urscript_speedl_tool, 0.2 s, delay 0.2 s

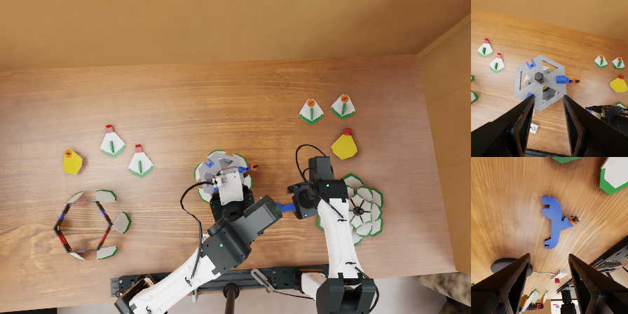R 198 1026 -16, -22 97 -13, 29 -6 -95, 56. L -4 833 24, -9 81 59, 97 -5 23, 42. Camera 1115, 1 99 12, 100 -1 0

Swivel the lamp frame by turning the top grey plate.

speedl(in_tool([-0.003, 0.004, 0.004, -0.01, -0.02, 0.01]), a=5) # right
rq_move(107) # right
speedl(in_tool([0.000, -0.004, 0.001, 0.02, 0.01, 0.02]), a=5) # left
rq_move(143) # left
